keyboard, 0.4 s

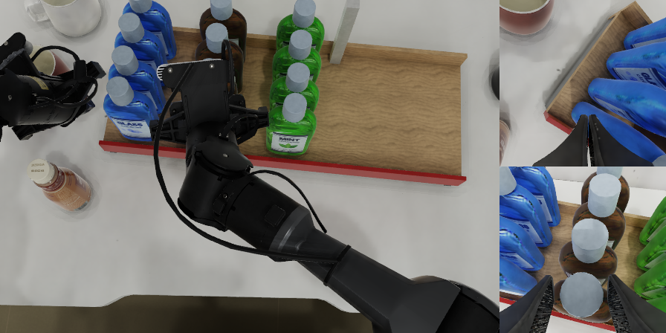R -57 651 278, -11 71 69, 99 2 14, 43. L -239 697 297, 18 91 37, 79 -35 50, 0. Camera 864, 0 96 28, 100 0 0

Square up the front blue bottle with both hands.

R> d2 r11 s10
